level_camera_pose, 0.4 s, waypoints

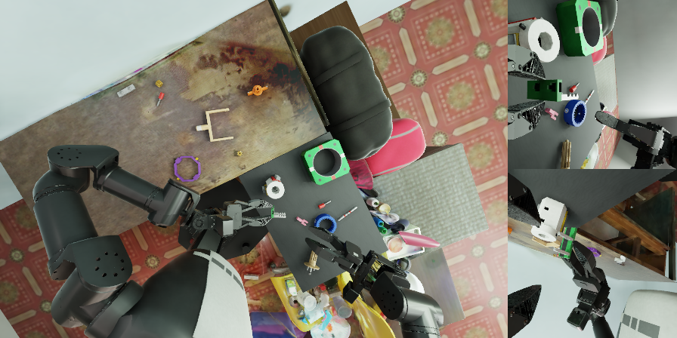R 172 649 -277, -86 30 41, -36 -93 -6, 77. L 58 714 -225, 93 38 -3, 0 -8 -100, 28. Camera 819, 0 99 -11, 100 0 0
R543662181414530541464407494077 L514679194593538497500492400028

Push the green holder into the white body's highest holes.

R538665189412542521453422459078 L494695207587549510512499401000
